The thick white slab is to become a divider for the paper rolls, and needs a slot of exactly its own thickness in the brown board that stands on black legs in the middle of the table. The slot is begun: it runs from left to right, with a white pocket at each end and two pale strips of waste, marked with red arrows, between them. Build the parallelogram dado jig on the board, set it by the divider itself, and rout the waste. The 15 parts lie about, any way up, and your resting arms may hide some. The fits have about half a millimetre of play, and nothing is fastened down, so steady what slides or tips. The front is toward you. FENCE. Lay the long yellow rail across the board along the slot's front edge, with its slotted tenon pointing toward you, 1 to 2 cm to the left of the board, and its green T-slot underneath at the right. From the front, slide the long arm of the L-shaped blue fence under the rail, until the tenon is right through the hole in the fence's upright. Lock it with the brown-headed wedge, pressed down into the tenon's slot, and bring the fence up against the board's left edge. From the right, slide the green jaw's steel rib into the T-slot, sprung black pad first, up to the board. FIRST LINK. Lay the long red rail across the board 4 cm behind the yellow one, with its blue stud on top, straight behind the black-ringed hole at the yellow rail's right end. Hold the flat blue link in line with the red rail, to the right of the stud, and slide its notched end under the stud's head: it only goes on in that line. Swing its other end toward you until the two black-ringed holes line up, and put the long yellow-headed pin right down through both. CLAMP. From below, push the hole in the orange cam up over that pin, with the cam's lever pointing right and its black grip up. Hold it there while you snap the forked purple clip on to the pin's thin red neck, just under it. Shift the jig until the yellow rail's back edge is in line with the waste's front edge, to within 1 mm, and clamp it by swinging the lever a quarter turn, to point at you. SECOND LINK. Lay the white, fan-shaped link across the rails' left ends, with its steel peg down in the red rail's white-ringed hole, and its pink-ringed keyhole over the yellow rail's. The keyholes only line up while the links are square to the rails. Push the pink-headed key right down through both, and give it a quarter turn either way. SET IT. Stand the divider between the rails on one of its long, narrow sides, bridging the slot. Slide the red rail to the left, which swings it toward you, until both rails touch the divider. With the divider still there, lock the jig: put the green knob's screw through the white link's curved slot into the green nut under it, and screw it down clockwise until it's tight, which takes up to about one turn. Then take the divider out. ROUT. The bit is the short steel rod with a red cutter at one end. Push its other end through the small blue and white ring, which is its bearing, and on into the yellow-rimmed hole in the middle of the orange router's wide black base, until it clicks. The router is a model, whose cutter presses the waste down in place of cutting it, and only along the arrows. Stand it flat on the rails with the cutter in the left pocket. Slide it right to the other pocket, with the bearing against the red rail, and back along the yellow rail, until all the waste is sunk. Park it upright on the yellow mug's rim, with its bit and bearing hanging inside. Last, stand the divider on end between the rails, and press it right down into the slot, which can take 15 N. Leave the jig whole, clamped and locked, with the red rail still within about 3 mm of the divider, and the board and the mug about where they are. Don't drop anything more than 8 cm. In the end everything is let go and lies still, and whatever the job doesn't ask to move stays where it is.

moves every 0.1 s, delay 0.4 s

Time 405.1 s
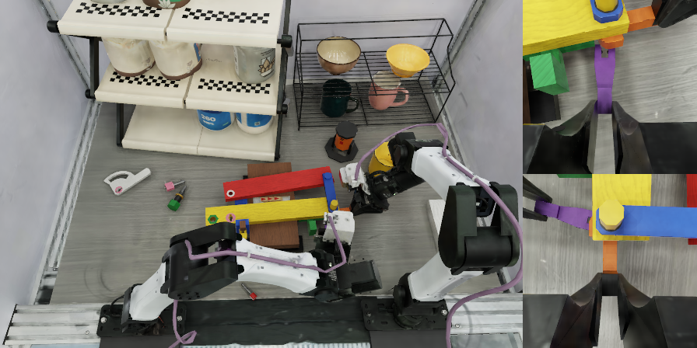C558 R554720357428570497492496600014 L540726339513548587599497486014

L505496508
L504496507
L502497506
L502497505
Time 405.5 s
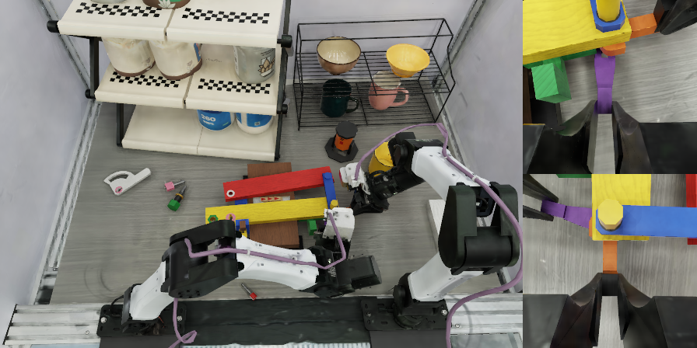C558 R554720357428570497492496600014 L540725341513548587599498486014

L502497505
L501497504
L501497504
L501498504
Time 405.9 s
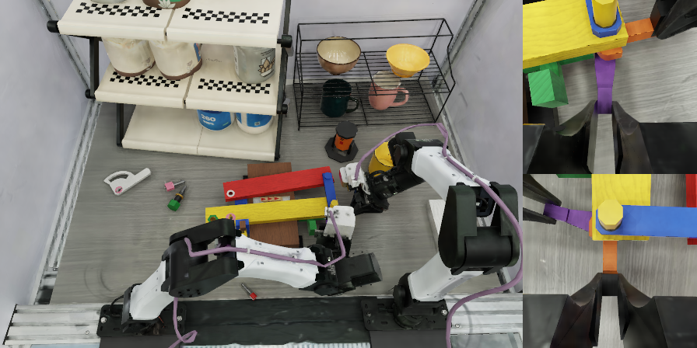C558 R554720357428570497492496600014 L541725342514547587599497486014

L501498504
L501499503
L501499503
L501499502
L500500502
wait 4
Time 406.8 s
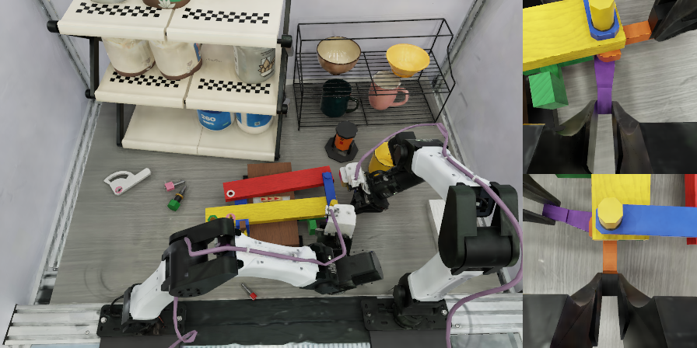C558 R554720357428570497492495600014 L541724342514547587599497486014

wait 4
L500500499
L499500497
L499500496502500500500
L498500494504500500500
L498499494505500500500
L498499494507500500500
L498501494505500500500
L498502494504500500500
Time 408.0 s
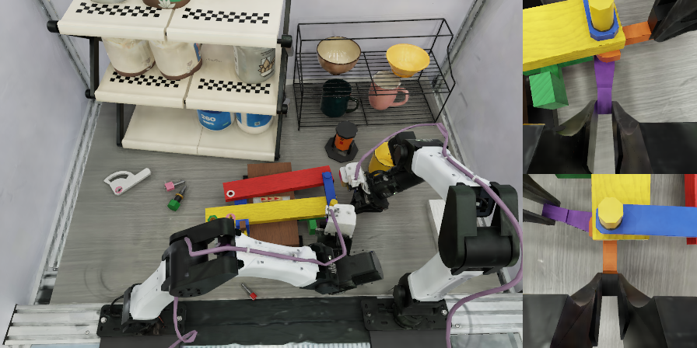C558 R554720357428570498492495600014 L541724342514547587599497486014

L498503494
L498504494
L498505494
L498506494
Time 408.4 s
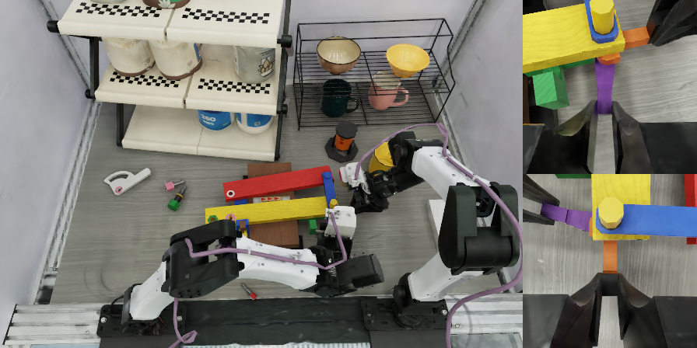C558 R554720357428570498492495600014 L541723342513543590599496487014

L498506494499502502500
L498506494498502502500
L498506495498502503500
L498505496498502503500
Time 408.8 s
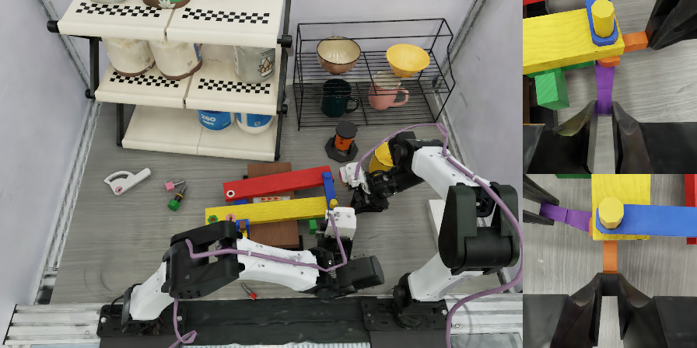C558 R554720357428570498492495600014 L541722343513540591599496488014

L498505496498502503500
L498505497497502502500
L498505497498501502500
L498504498498501502500
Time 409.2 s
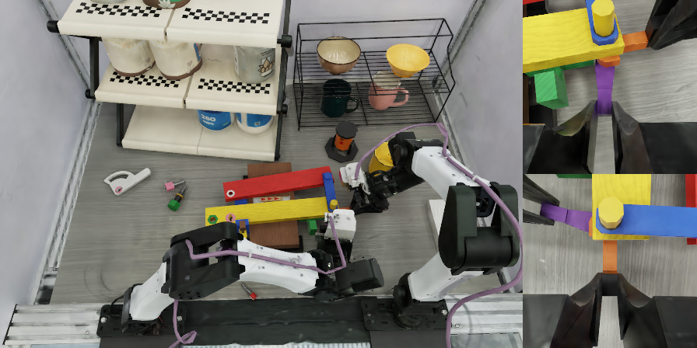C558 R554720357428570497492496600014 L541722342513539591599495488014

R500500502 L498502499
R500500503 L498502499
R500500504 L498501499
R500500504
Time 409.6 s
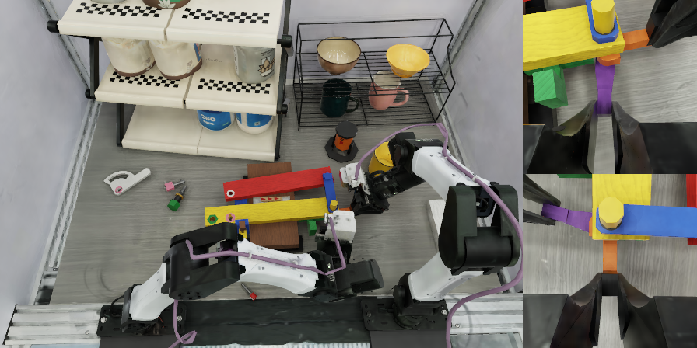C558 R554720356428570496492497600014 L541723341513539591599495487014

R500500504
R500500504
R500500504
R500500504
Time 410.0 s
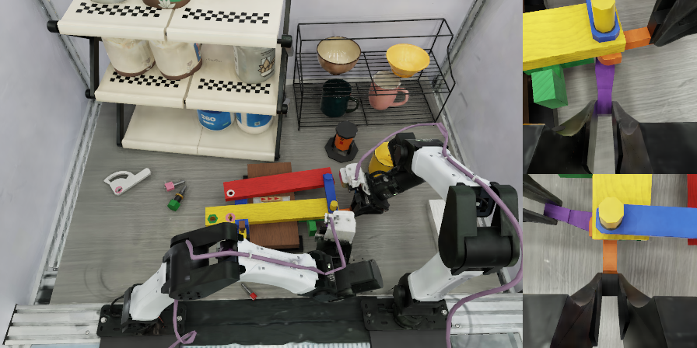C558 R554720356428570496492498600014 L541724341513541590599497487014

R500500504
R500500504 L501499499500500499490
R500500503 L501499498
R500500503 L500499493
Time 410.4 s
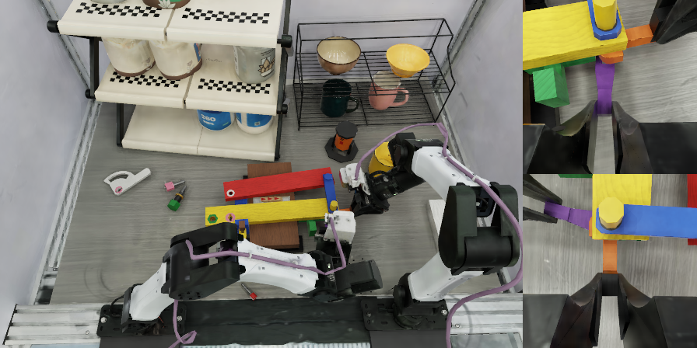C558 R554720356428570496492498600014 L540724341513541590599498487014

R500500503 L500500489502500499490
R500500502 L500499490
L500499489504500498490
L499499490506499498490
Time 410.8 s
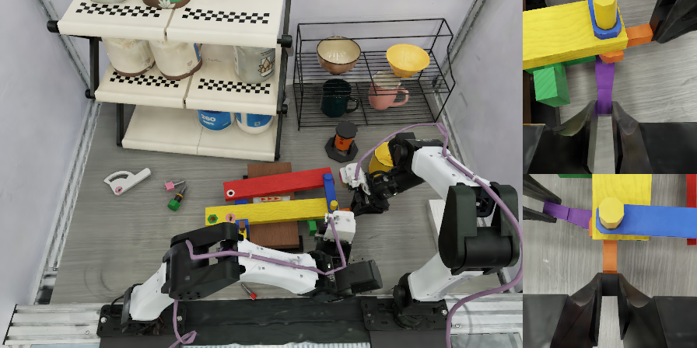C558 R554720356428570496492497600014 L540724341513541590599498487014

L498499491508498498490
L501497492508498497490
L501497493509498496490
L500500495509498497490
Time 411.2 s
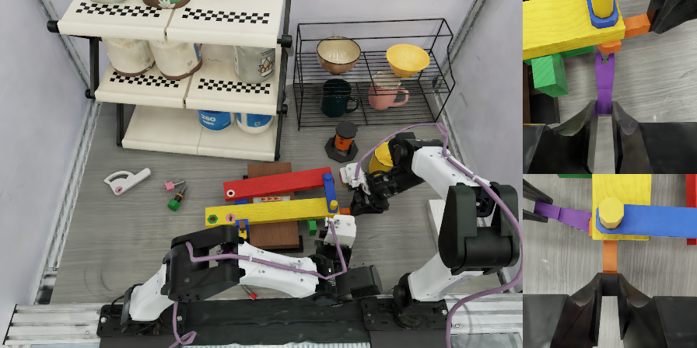C558 R554720356428570496492497600014 L540725338514541590599498486014

L500501497508498497490
L502500499506498497490
L503499500504498496490
L503498500504498497490
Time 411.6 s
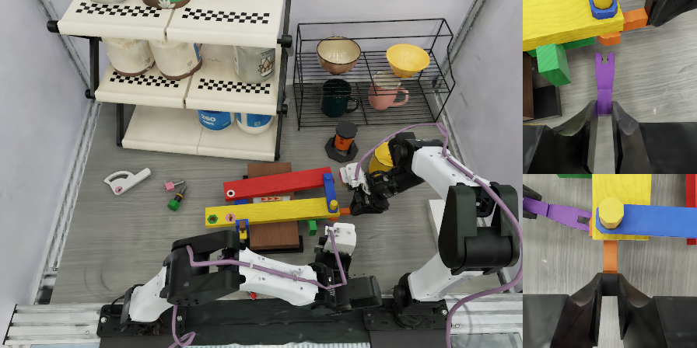C558 R554720356428570497492497600014 L540724336514537592599499485014

L503499500503498497490
L503499500503499497490
L503499499503499497490
L503498499502500497490
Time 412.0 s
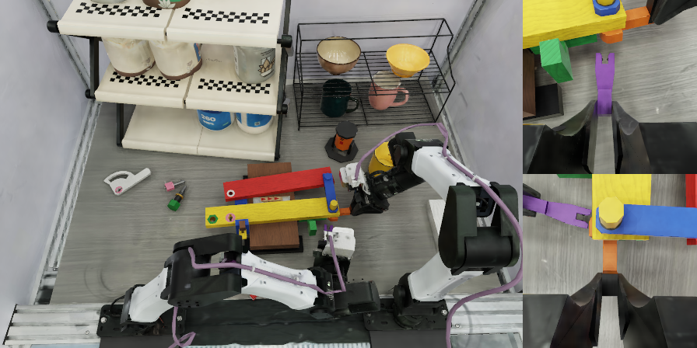C558 R554720356428570497492497600014 L539724335514534593599499486014

L502498499
hold
L499501501
L498502501
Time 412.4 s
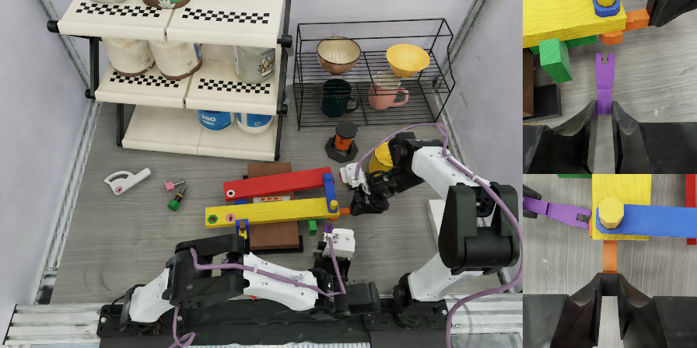C558 R554720356428570497492497600014 L540724335513531594599498487014

L498502500
L498502501
L499500500
hold
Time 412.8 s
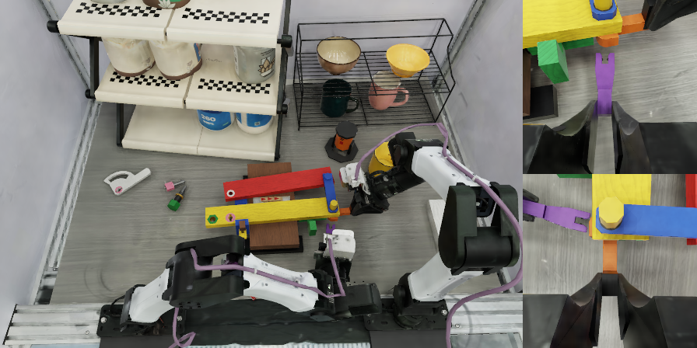C558 R554720356428570497492497600014 L540724335514530594599496487014

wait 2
L500500504500500500490
L501499507501500500490
L501499507
L503498508502499499490
L503497511
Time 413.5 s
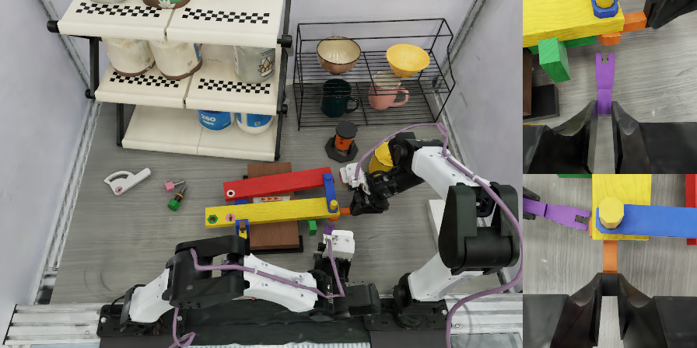C558 R554720356428570497492496600014 L540724335514530594599497487013

L502498512
L501496511
L500495508
L500496506
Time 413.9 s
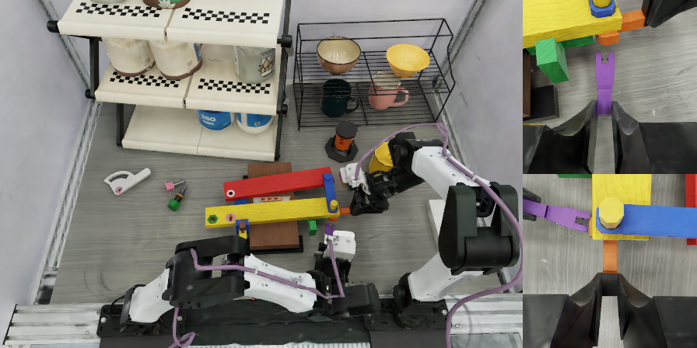C558 R554720356428570497492496600014 L540724335515529594599498485013

L500496505
L500495505
L500496505
L500496505
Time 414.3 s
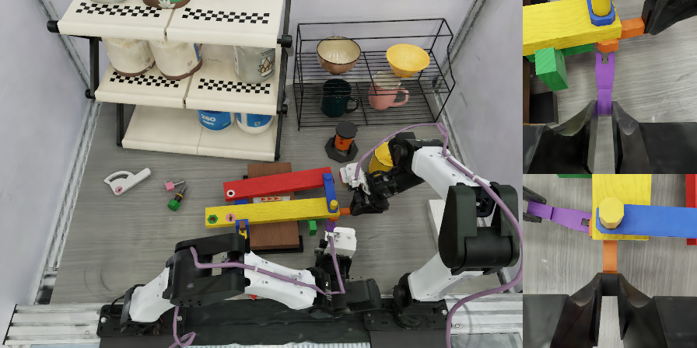C558 R554720356428570497492496600014 L541724337514529595599498486013

L500496505
L500496505
L500496504
L501496502
L501497500
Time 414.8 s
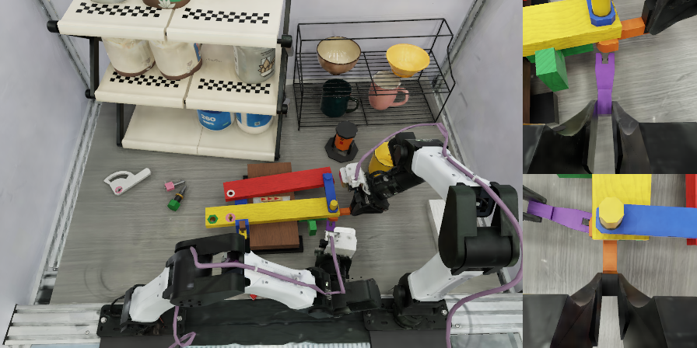C558 R554720356428570497492496600014 L541724337514529595599498486013

L501497499
L501497499
L501497499
L501498499
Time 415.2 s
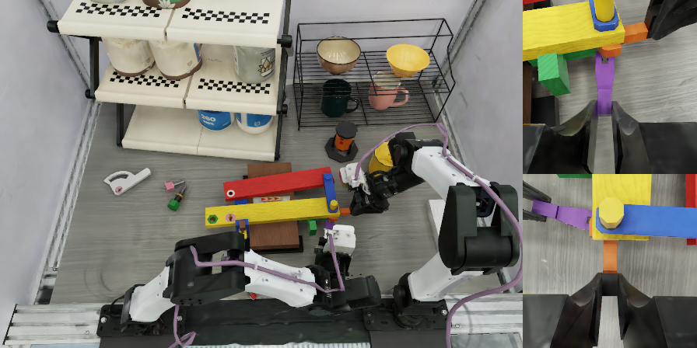C558 R554720356428570497492496600014 L540724338513528595599498487013

L501498499
L501498499
L501498499
L501498499
L501498499
L501498499
L501497500501501499490
L502497500
L502496501502500499490
L500497502
L499498501
L499499501
L499498501
L499498501
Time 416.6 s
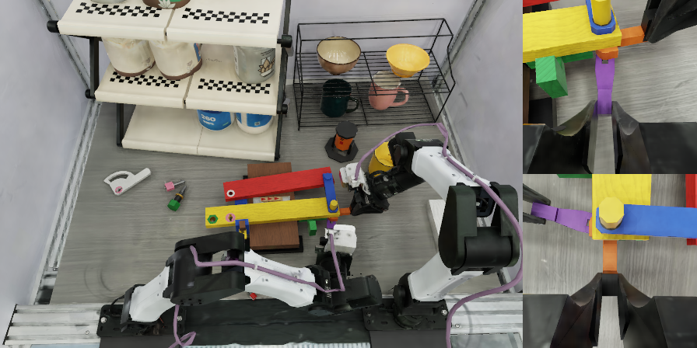C558 R554720356428570497492496600014 L541723339514527595599497487013

L499498501
L499499501
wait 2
L499499501
L499498501
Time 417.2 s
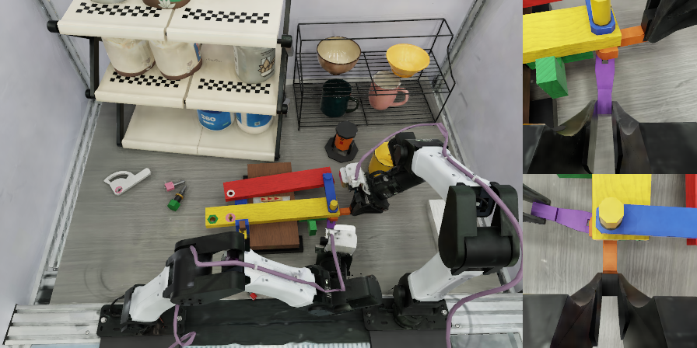C558 R554720356428570497492496600014 L541723339514527595599497486013

L499498501
hold
hold
L498498502
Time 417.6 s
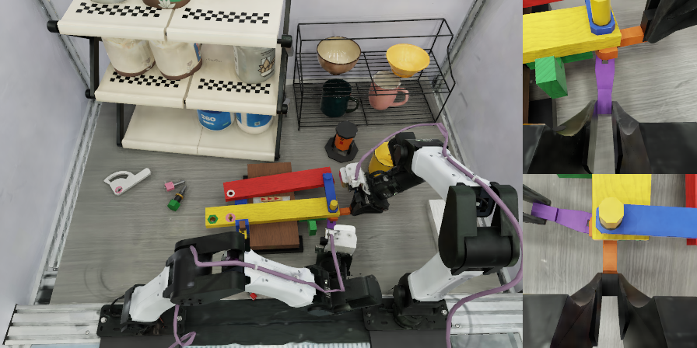C558 R554720356428570497492496600014 L541723339514527595599497486013

L497497503
L497498505
L498498506
L500497508
L500497509
L501497510
L502497509
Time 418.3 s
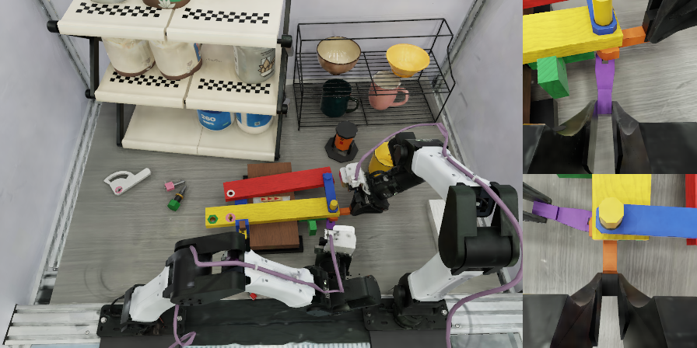C558 R554720356428570497492496600014 L541723339514526596599497486013

L502497507
L503497505
L503497504
L503497504
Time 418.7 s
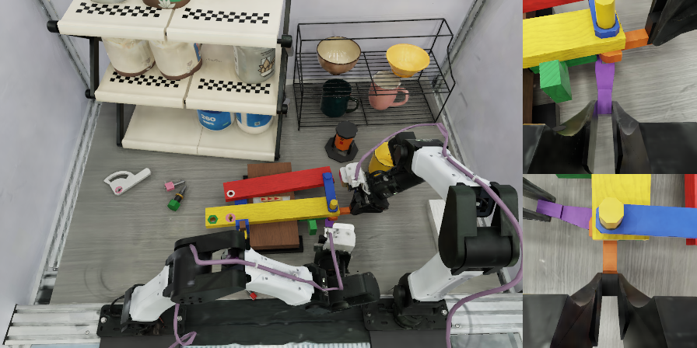C558 R554720357428570497492495600014 L540723341513526596599499487013

L503497504
L503497503
L503497502
R500500498 L502497501
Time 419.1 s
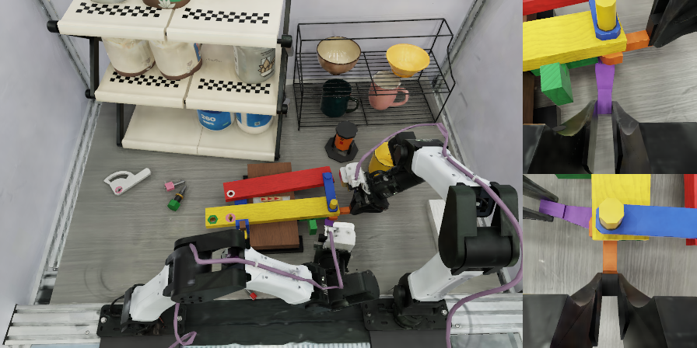C558 R554720357428569497492495600014 L540723341513525596599499487013

L502498501
L501498500
L501498499
L501498499
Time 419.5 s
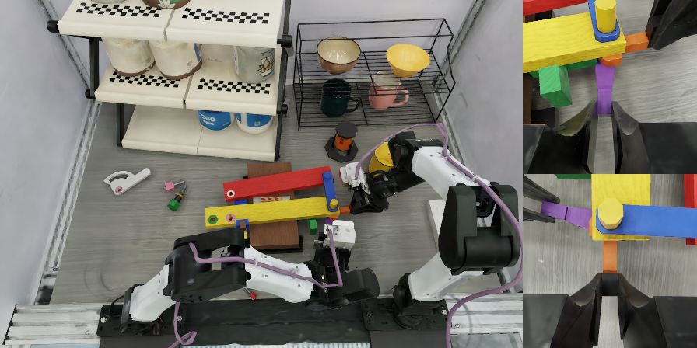C558 R554720357428569498492495600014 L540723342513526596599498487013

L501498499
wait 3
L501499500
L502499500
R500500498 L502499502
R500500497 L502499503
R500500497 L502499505
R500501497 L502499507
R500501496 L503499508
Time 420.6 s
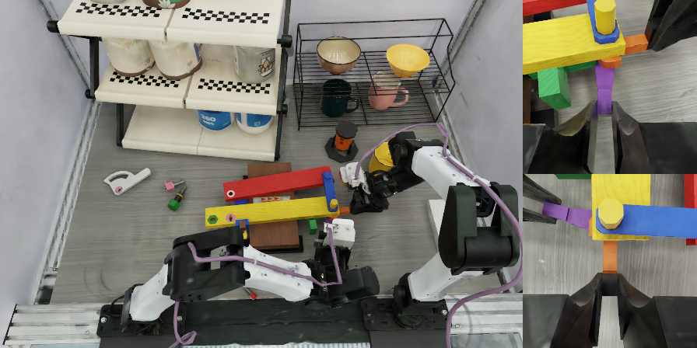C558 R554720357428569497492495600014 L541723342514527595599497487013

R500501496 L503499508
R500501496 L502499507
R501501497 L501499505
R501502497 L501500505
R500502497 L501500505
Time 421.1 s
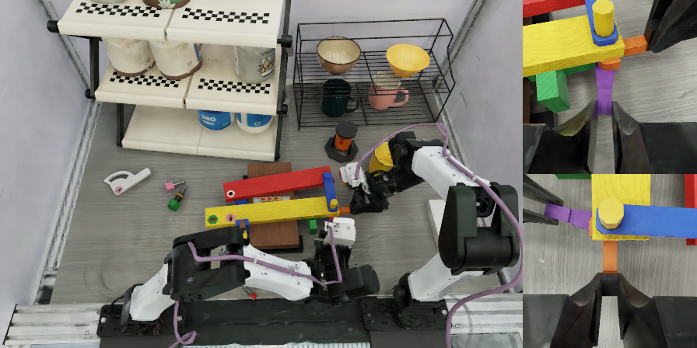C558 R554720357428569497492495600014 L541723343514527595599497486013

R500502496 L501500505
R500502496 L501500504
R501502497 L501500504
R500502496 L501500504
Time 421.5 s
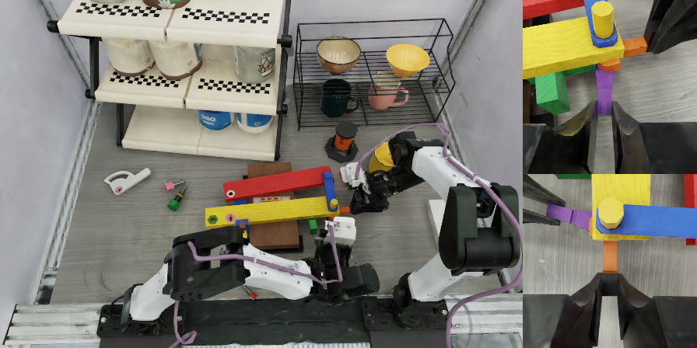C558 R554720357428569498492495600014 L541722343514527595599498486013

R500502496 L501500503
R500502497 L501500502
R501502498
R501502498
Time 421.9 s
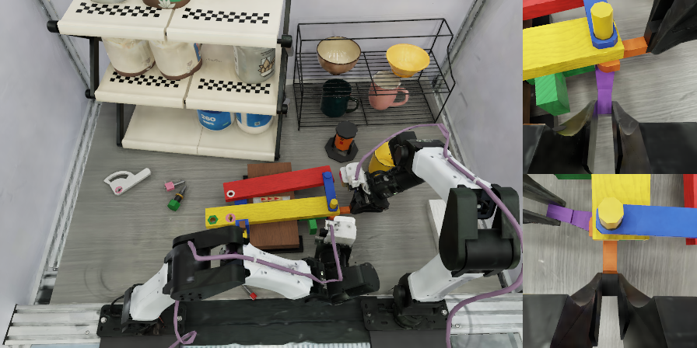C558 R554720357428570498492494600014 L541722344514527595599498486013

R500502498
R500501498
R500501498
R501501498
R500501498
R500501498
R500501498
R501501498
R501501498 L500500500501500500514
R500501498 L500500500501500500512
R500501498 L500500500501500500511
R499498506503500501490 L499508497498502503500
R500498512506500501490 L496514496496503506500
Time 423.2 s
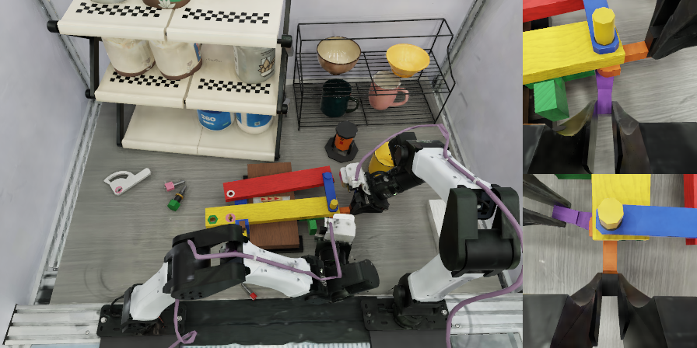C558 R554720357428569498492494600014 L541722345514527595599497486014

R499498511506500501490 L497514495496504506500
R499498511505500501490 L496514496496504506500
R499498511505500501490 L497513496497503505500
R499498510505500501490 L497512496497503505500
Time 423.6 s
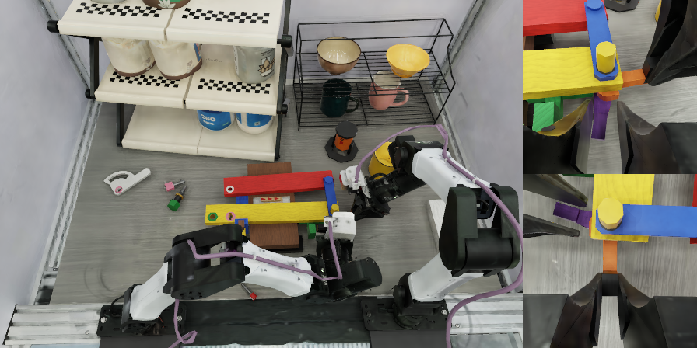C558 R554721353428570494492500600014 L542719346512522597599492489025

R499498509505500500490 L496510497498502504500
R499498508504500500490 L497508498499501503500
R499498507504500500490 L498504499
R500498507503500500490
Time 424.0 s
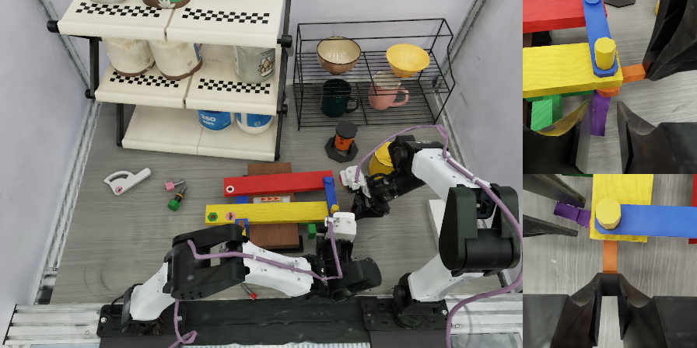C558 R554721354428570494492500600014 L542720345513524596599494488025

R500498506
R500498504
R499498503
R500498503
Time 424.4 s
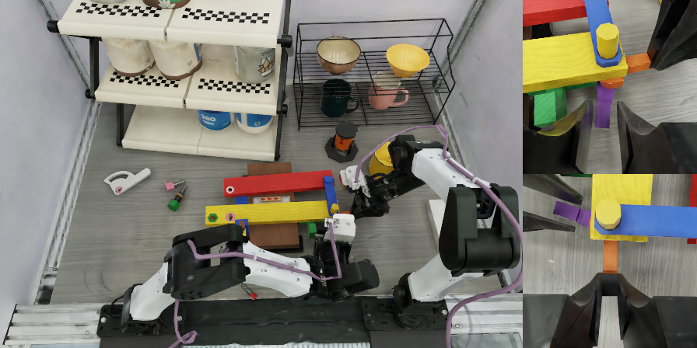C558 R554721354428570495492498600014 L541722345514527595599497487025

R500498502
R500498502
hold
hold
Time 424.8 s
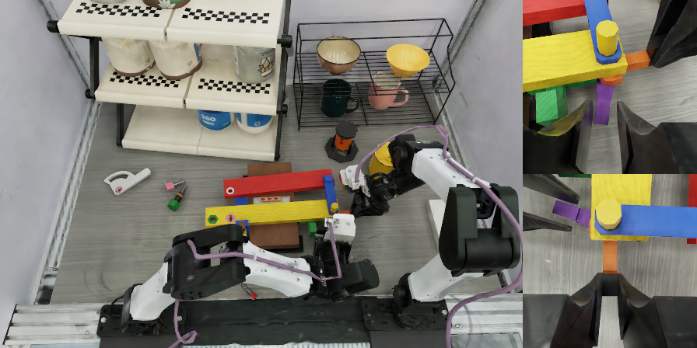C558 R554721355428570496492497600014 L541722345514527595599497487025

hold
hold
hold
hold
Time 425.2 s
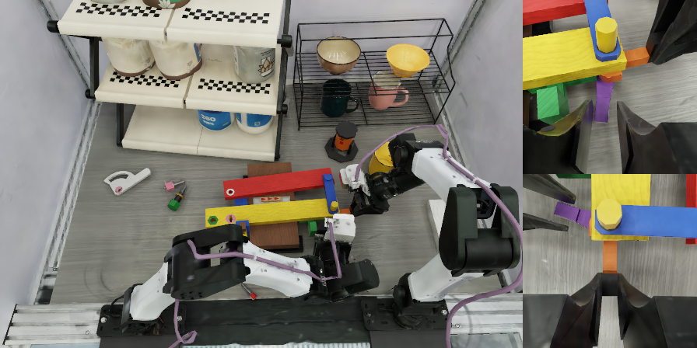C558 R554720356428570497492496600014 L541722345514527595599497487025

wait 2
L501475493500500496500
L502450486500500492500
L497445478496504501500
L494441471492508508500
L493455477492508508500
L492478485493506508500
L492497493495503507500
L495501495496502504500
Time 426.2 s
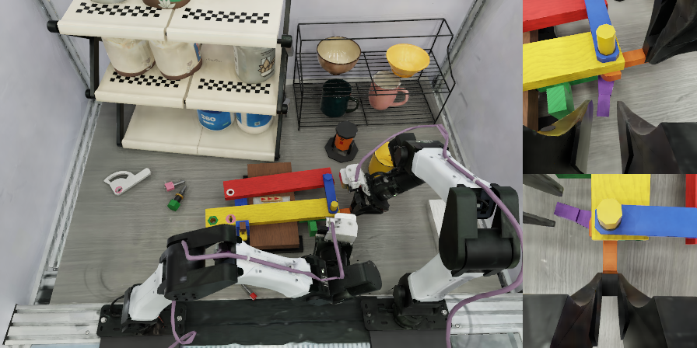C558 R554720356428570497492496600014 L541715342515528595599498485025

L499498495496502501500
L502496496496502499500
L503495496497501498500
L503493497498501497500
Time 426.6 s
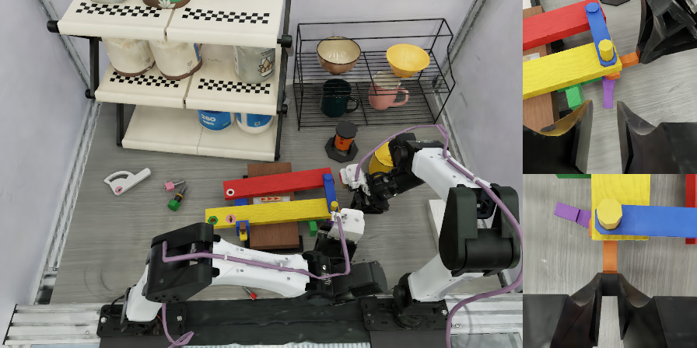C558 R554720356428570497492496600014 L539707338516532593598505481025

L502494498
L500496499
L500495499
L500496500
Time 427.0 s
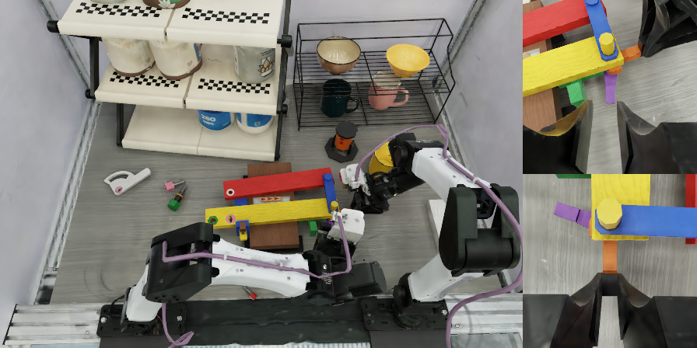C558 R554720356428570497492496600014 L539708337517535592598506480025

L500497500
hold
hold
hold
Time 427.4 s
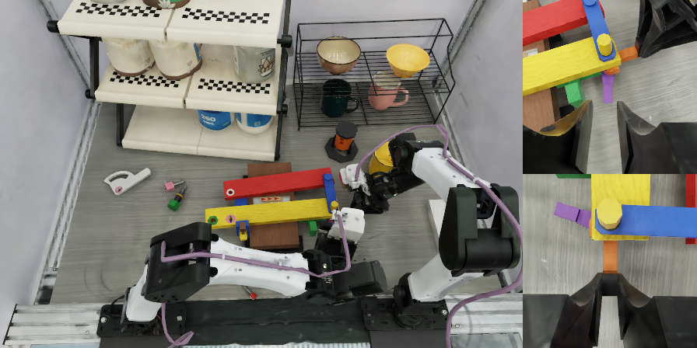C558 R554720356428570497492496600014 L540707337518536592598504479025

L490471498493511504540
L481440495485522507540
L472440491480533516536
L469454489479541524510
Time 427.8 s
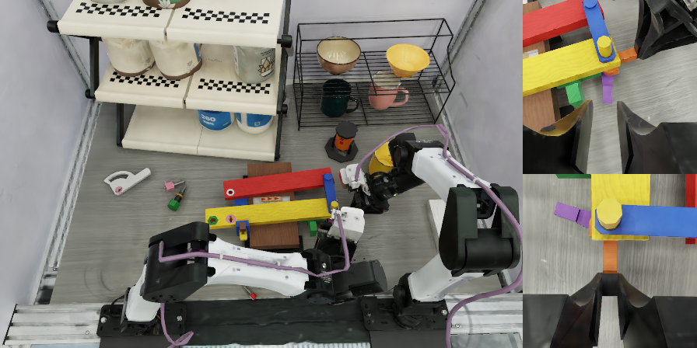C558 R554720356428570497492496600014 L540706337518536592598504479025

L469493491481548534506
L471526489482554543500
L465543499482557543500
L459540510481559538500
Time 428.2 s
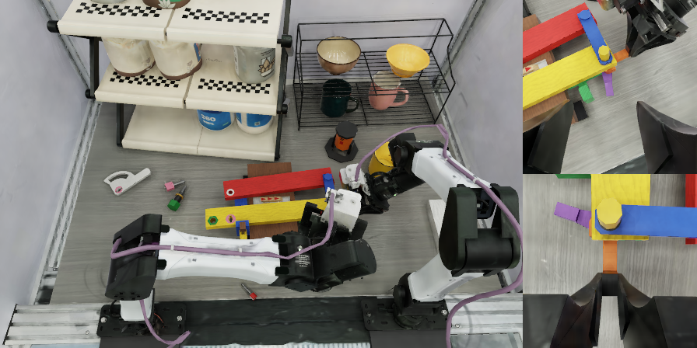C558 R554720356428570497492496600014 L535689335534546582592500461069

L456536529481553527500
L455535540481548519500
L461538540482542509500
L467544537483537503500
